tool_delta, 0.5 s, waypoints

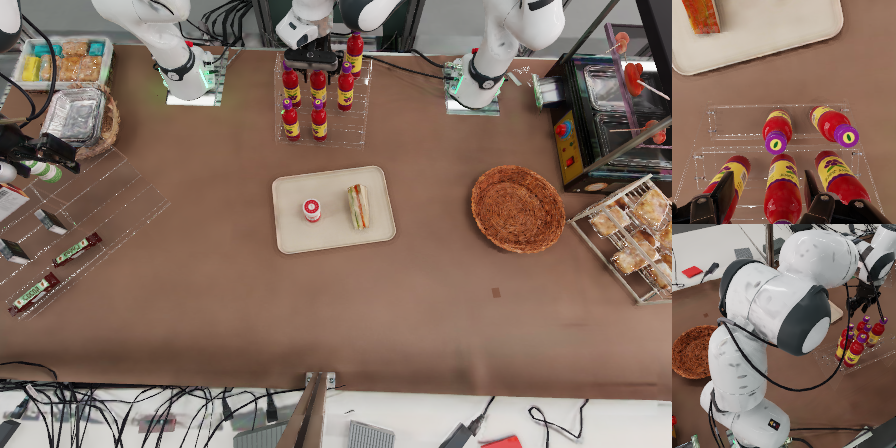R -43 764 682, 0 100 1, -100 0 9, 62. Camera 1042, 1 95 32, 100 -1 0

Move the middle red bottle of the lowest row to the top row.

R508502594500500500501
